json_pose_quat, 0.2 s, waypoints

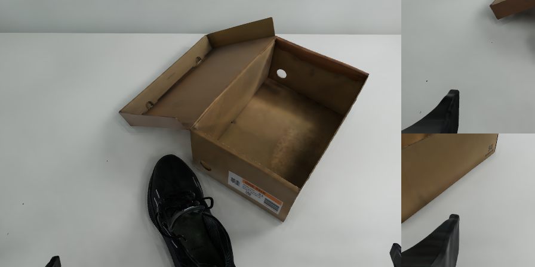R 176 -291 142, 92 1 -39, 2 -100 3, 100. L 168 266 124, 90 -18 -41, -17 -98 5, 100. Camera 34 32 581, 61 -2 -79, 0 -100 2
{"right": {"position": [0.176, -0.291, 0.142], "rotation": [0.005, 0.834, 0.016, 0.552], "gripper": 0.100}, "left": {"position": [0.168, 0.266, 0.124], "rotation": [0.069, 0.837, -0.057, 0.540], "gripper": 0.100}}

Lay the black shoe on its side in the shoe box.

{"right": {"position": [0.180, -0.283, 0.143], "rotation": [-0.018, 0.865, 0.018, 0.501]}}
